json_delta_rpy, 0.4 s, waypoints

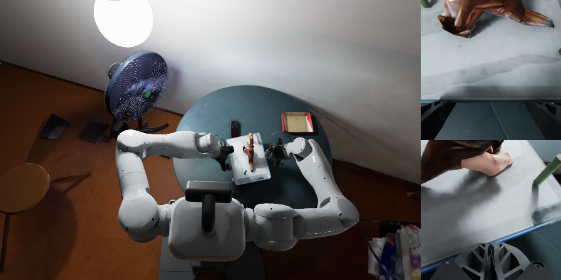R 417 -290 68, 23 51 -83, 97 -18 16, 0. L 378 -94 70, 10 -49 -87, -98 -21 0, 79. Camera -118 -8 1251, 46 1 -89, 4 -100 1

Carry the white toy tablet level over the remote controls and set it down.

{"right": {"position": {"x": 3.4, "y": 69.3, "z": 2.5}, "rotation": {"roll": 1.3, "pitch": -0.3, "yaw": -1.1}}, "left": {"position": {"x": 18.3, "y": 52.4, "z": 5.1}, "rotation": {"roll": -0.8, "pitch": -0.8, "yaw": -3.3}}}
